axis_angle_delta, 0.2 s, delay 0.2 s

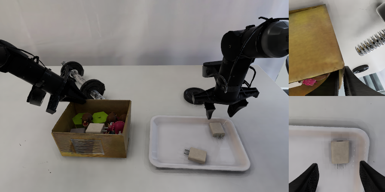R 402 -226 87, 16 -8 -98, 5 -99 9, 55. L 458 183 95, 17 -66 -73, 96 -5 27, 6. Camera -8 -16 457, 80 1 -60, 0 -100 -1

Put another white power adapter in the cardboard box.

right position: -0.1 -0.4 0.1; rotation: -0.85 -0.14 -0.51 0.6; gripper: 5.6
left position: 0.0 0.0 0.0; rotation: 0.89 -0.39 -0.23 0.1; gripper: 0.1
